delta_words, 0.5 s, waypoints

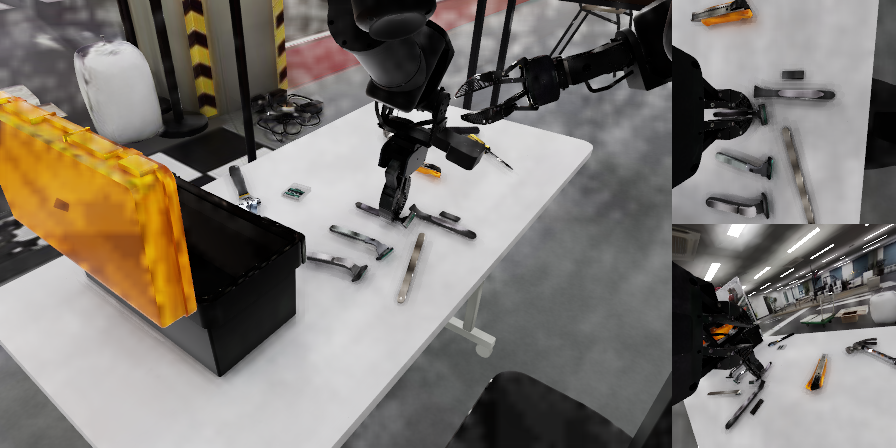R 230 344 873, -93 36 6, 32 89 -33, 33. L 102 528 800, -11 99 8, -57 0 -82, 11. Camera 544, 0 57 82, 100 0 0

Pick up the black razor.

R left 1 up 1 tipaway 0 open 1 L left 3 up 48 near 1 ccw 12 tipright 10 close 11
